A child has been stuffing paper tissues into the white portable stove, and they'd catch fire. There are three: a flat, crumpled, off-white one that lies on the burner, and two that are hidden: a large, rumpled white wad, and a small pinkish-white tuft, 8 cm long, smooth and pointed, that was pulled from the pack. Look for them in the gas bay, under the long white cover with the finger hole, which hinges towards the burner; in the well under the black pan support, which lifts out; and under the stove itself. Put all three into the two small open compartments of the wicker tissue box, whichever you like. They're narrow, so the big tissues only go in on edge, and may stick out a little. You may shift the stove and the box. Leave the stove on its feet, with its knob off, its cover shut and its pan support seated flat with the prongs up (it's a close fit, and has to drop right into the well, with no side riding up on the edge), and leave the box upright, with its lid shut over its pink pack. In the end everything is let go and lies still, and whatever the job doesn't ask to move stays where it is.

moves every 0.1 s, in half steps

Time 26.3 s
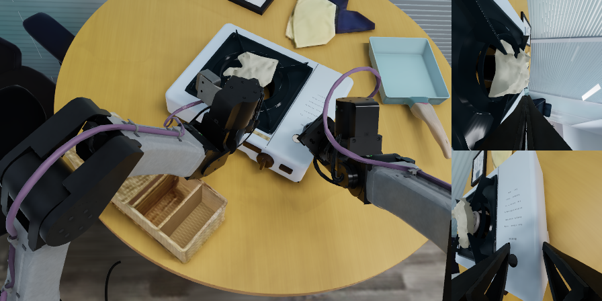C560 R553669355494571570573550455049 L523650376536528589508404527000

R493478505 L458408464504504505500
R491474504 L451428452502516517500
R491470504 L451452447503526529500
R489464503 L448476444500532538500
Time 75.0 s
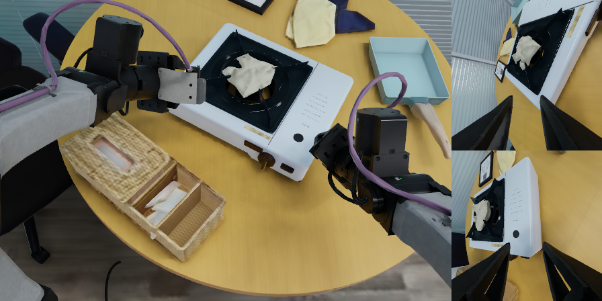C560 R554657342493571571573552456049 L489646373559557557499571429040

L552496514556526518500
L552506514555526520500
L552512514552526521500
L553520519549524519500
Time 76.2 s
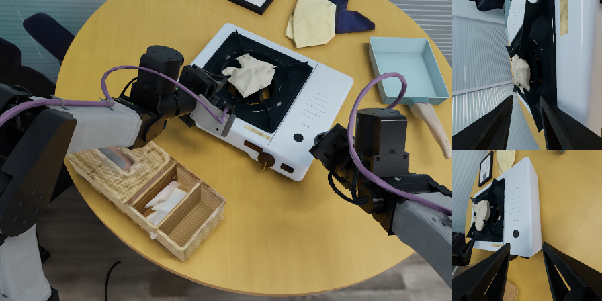C560 R554657342493571570573552456049 L505656377566545560472589464040

L517494523511498497500
L518496521508498497500
L516494517508498497500
L512490515508498497500
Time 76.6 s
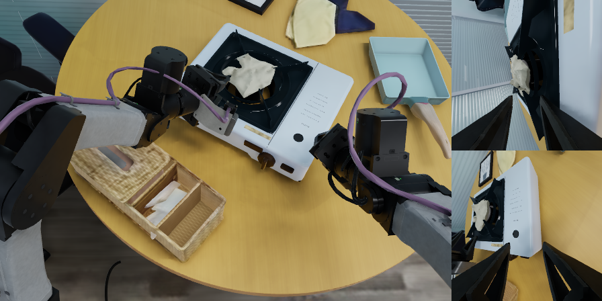C560 R554657342493571570573552456049 L507658378566545561472589465040

L511488513508498497500
L509488514508498497500
L510488512508498497500
L510490512508498497500
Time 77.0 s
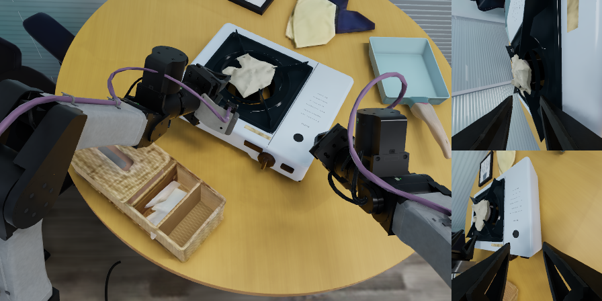C560 R554657342493571570573552456049 L507657379566544562472590466040

L507490508505500498500
L503492506
L500494504
hold
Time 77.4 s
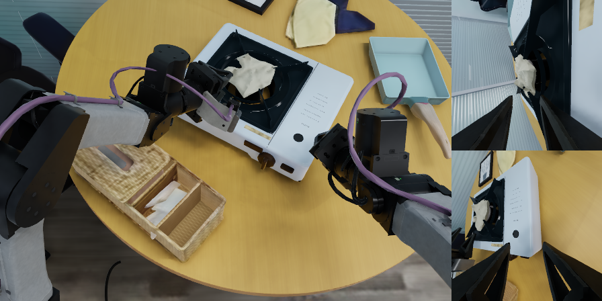C560 R554657342493571570573552456049 L508656380566542563473591468040

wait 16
L506504501
L511506506
L511506508
L512504511
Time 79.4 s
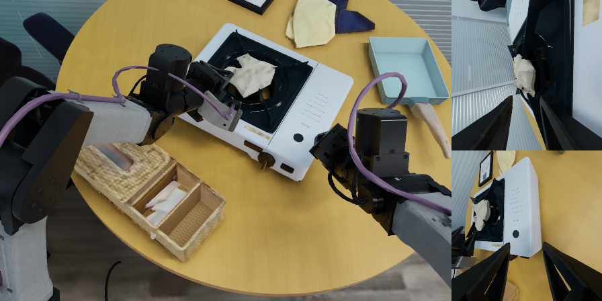C560 R554657342493571570573552456049 L509657381566542562473591468040

L515504510
L516502508
L513504509
L513504509
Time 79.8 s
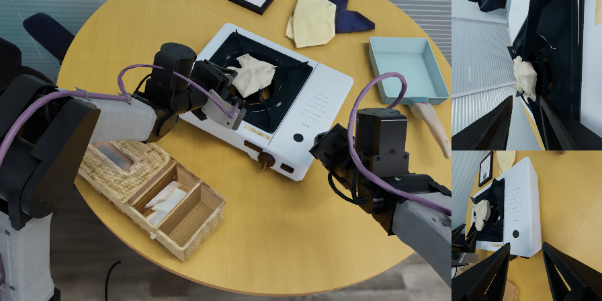C560 R554657342493571570573552456049 L511658383566542562472591468040

L511502510
L511504510
L511506510
L509506509
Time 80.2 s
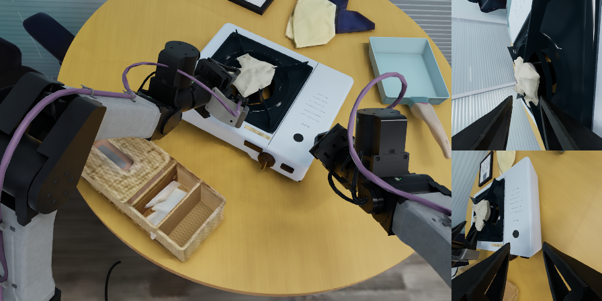C560 R554657342493571570573552456049 L512658384567541562473591469040

L509506509500496500500
L511506510
L509506509
L508506511
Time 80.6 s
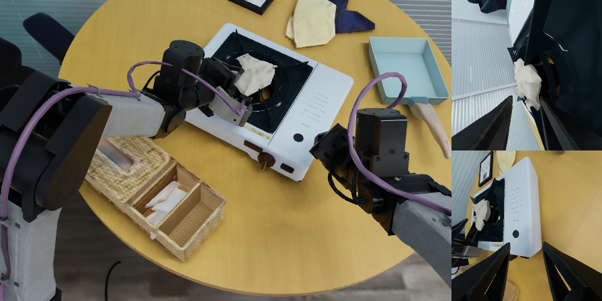C560 R554657342493571570573552456049 L514659385567541562472591469040

L508506511
L506506510
L508506511
L510506512
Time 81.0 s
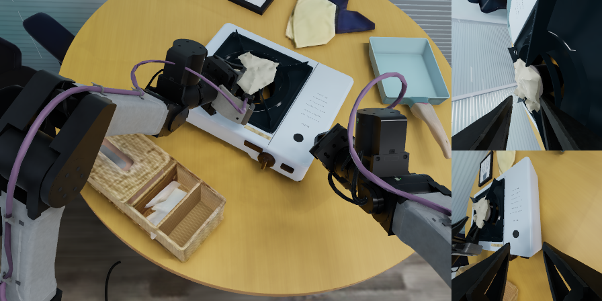C560 R554657342493571570573552456049 L516659387567541562472591470040

L508506511
L503506506
L498506504
L498504504
L498504504
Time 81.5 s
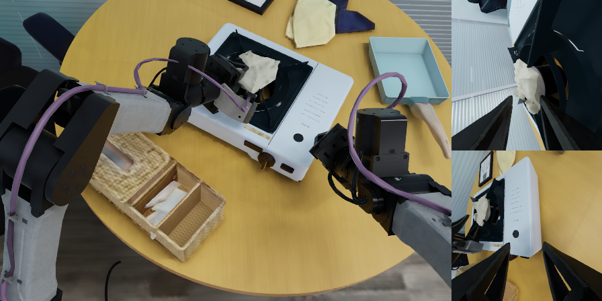C560 R554657342493571570573552456049 L517659388567541562472591470040

L499506502
L499504502
L499504502
L500504500
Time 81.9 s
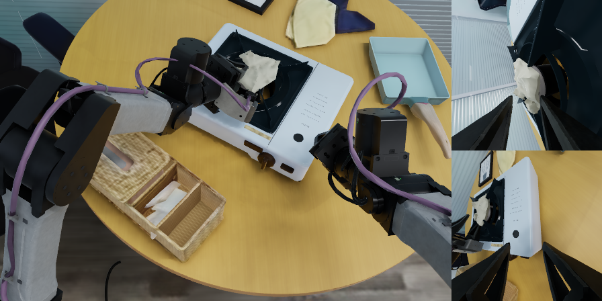C560 R554657342493571570573552456049 L516659388566541563473591469040

L498504499
L498504499
L498504499
L498504499
L498504499
hold
hold
hold
L498504499
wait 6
L501504498
L501504498
L506502501
L509502505
L514500507
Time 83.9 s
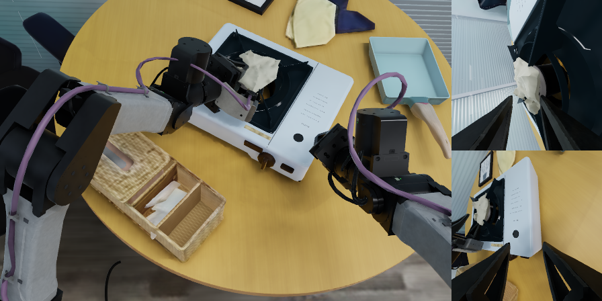C560 R554657342493571570573552456049 L517659389566541563473591469040

L516500508
L520500508
L500500500
L500500500500500500500
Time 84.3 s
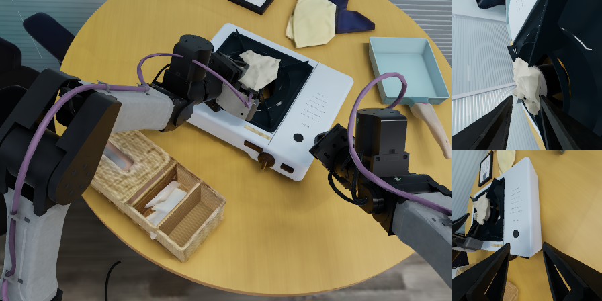C560 R554657342493571570573552456049 L517659389565543562473590467040

L501500498
L499498497
L497498496
L497496494
L497494494
L496494491
L495494493
L495494493
L495494493
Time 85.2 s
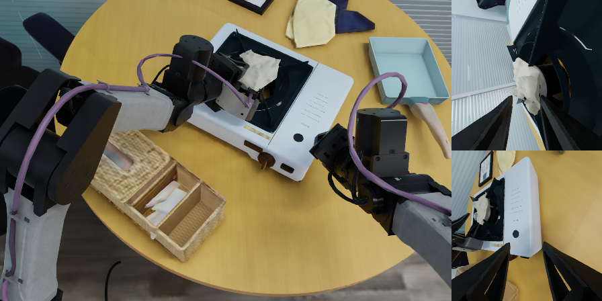C560 R554657342493571570573552456049 L517659389566542563473591467040

L496494491
L497494492
L497494492
L496494491
R489492526500500500495 L494492490
R477484553500500500495 L494492490
R465474579500500500492 L493490487
R470472570502498501492 L493490487
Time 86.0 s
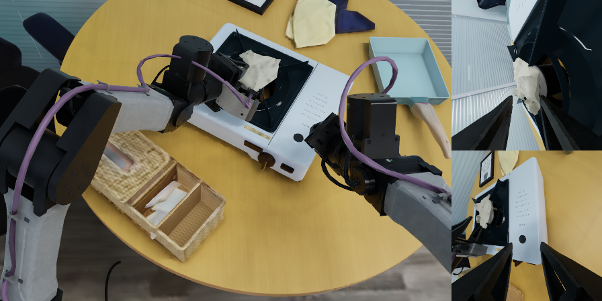C560 R551656349492571570574551456040 L517659389566542563473591468040

R472474567501498503492 L493490487
R472482567498500504492 L493490487
R463486580495498504492 L495490488
R467490562495498504492 L496490491
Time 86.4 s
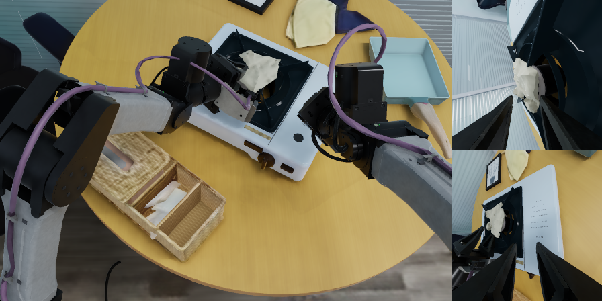C560 R547653360491570571573553457028 L516659388566542563473590467040

R467494562493496510492 L498492495
R467500564488494514492 L499492497
R456502581488490519492 L501492498
R464506560489490517493 L502492501
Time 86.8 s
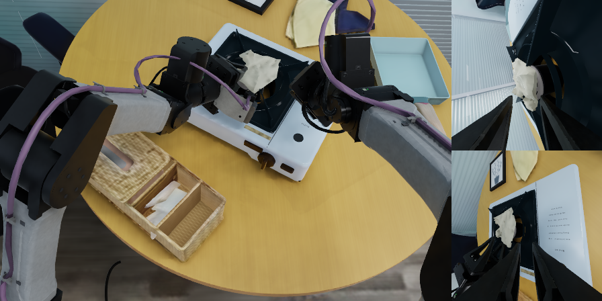C560 R542651372486571569571556456016 L516659387565543562472590466040

R462512555485488519492 L502492501
R460514558482488522494 L502492501
R457514577482486526500 L502492501
R467516555483488523500 L501492503
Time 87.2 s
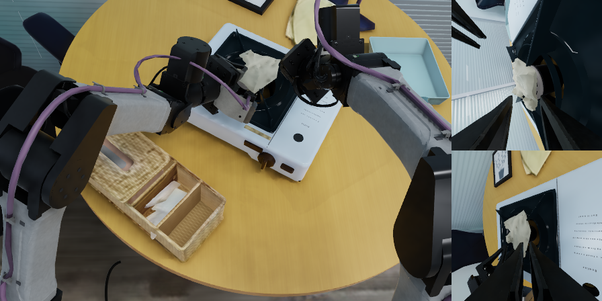C560 R537651383477573564567560457009 L516659387565543562472590466040

R468520549481488524500 L501492503
R464520547480488526500 L502492501
R462516559483488525500 L504492502
R466522548481488524500 L504492502
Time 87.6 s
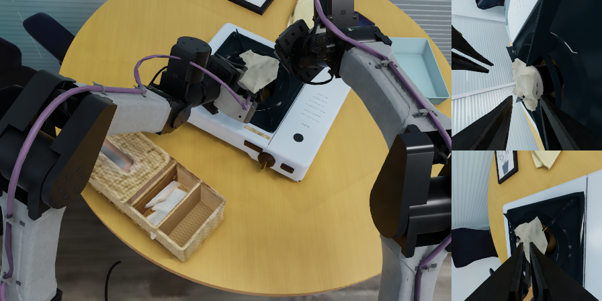C560 R532651394467573560563564456009 L516659387565543562472590466040

R478526520482490518500 L501492503
R479530509485492512495 L501492503
R481534506486494509495 L501494503
R478530516489494508500 L502494501
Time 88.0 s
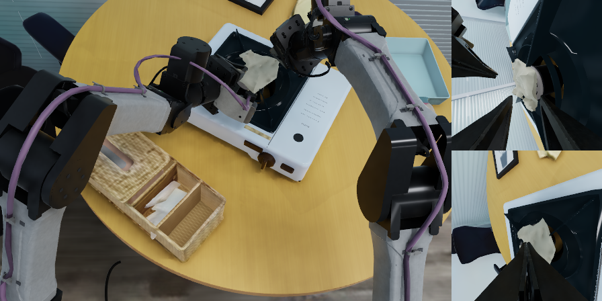C560 R530653397462574556561565455000 L516659387566543562472590466040

R480532517492494507500 L501494503
R483532511492494507500 L501494503
R483530507492496507500 L501494503
R481526510495496506500 L501494503
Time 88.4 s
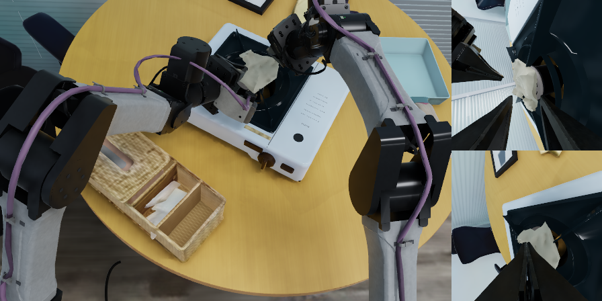C560 R529655399461574554560565454000 L516659387566543562472590466040

R482524513495496506500 L501494503
R484522510495496506500 L501494503
R484522505495494506500 L501494503
R486522497494494503500 L501494503
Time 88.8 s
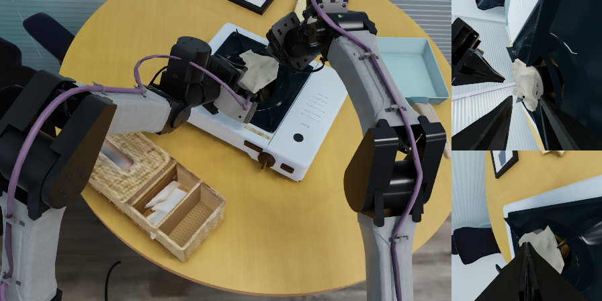C560 R529656401460574554559566453000 L516659387566543562472590466040

R488520498494494503500 L501494503
R488518498495496504500 L502494501
R487518500496496503500 L502496501
R490518497496496503500 L501496503
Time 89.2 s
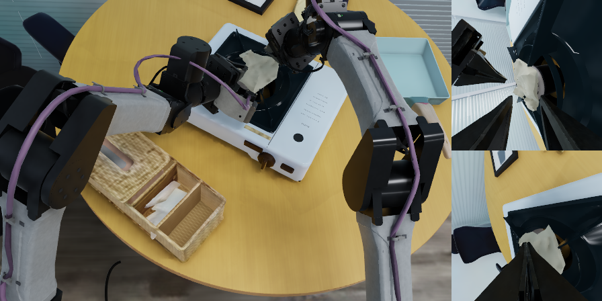C560 R528657401459574553559566453000 L516658387566543562472590467040

R492516498
R494508499
R496498500
R497492501
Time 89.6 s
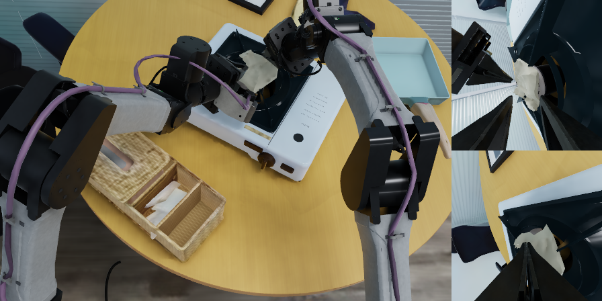C560 R527659400458575551559565452000 L516658387566543562472590467040

R497492501
R499494502
R502494501
R502494501
R502496501
R502496501
R502494501
R502496501
R502496501
R502496501
R502496501
R502496501
R502496501
R502496501
hold
R504500497
R505504494
